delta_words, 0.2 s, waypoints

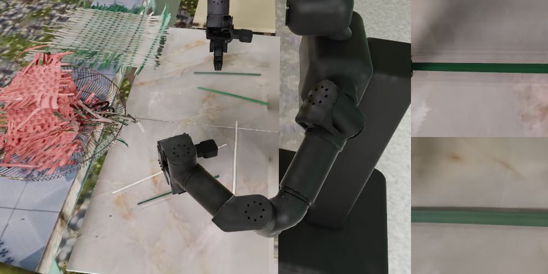R 52 1065 1272, 0 100 0, -4 0 -100, 37. L -88 1079 678, 1 100 0, 37 -1 -93, 6. Camera 1110, 0 77 64, 100 0 0

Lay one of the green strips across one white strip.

R right 0 tipaway 0 close 1 L left 3 up 20 tipleft 1 close 6
